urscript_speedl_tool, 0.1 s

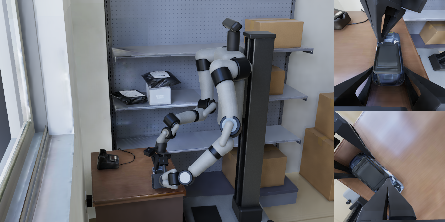R -51 894 1622, -20 95 -25, -80 -1 61, 0. L -19 922 1550, -14 53 84, 99 -1 16, 67. Camera 935, 0 34 94, 100 0 0

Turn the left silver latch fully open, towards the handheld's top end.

speedl(in_tool([0.003, 0.004, -0.001, 0.00, -0.01, 0.09]), a=5) # right
rq_move(255) # right
speedl(in_tool([0.000, 0.000, 0.000, 0.00, 0.00, 0.00]), a=5) # left
rq_move(181) # left
